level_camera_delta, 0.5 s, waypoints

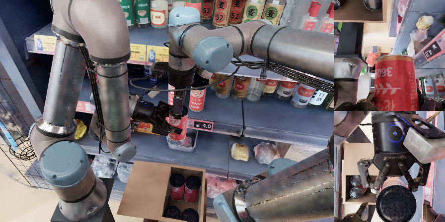R 43 501 556, 0 100 -1, 16 1 99, 87. L 50 573 557, 93 34 -12, 13 0 99, 66. Camera 373, 0 67 74, 100 0 0

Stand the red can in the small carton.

R498513502500500500499 L500500500500500500460
